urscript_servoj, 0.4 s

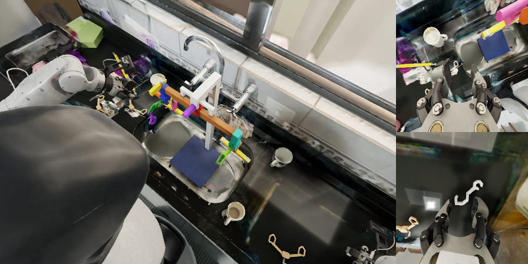R joints -19 -35 46 -28 -32 -38 68, 476 -639 21, 25 3 -97, 13 -99 0, 50. L joints 105 -19 -122 -119 9 -7 -63, 416 368 204, 58 -28 -77, -43 -91 0, 42. Camera 149 -174 931, 35 28 -89, 62 -78 0
servoj([-0.3401, -0.6157, 0.8008, -0.4870, -0.5645, -0.6708, 1.1922]) # right
rq_move(149) # right
servoj([1.8348, -0.3258, -2.1369, -2.0755, 0.1552, -0.1213, -1.1028]) # left
rq_move(167) # left

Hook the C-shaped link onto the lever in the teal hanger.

servoj([-0.3247, -0.6403, 0.7889, -0.4359, -0.5871, -0.6892, 1.1641]) # right
rq_move(152) # right
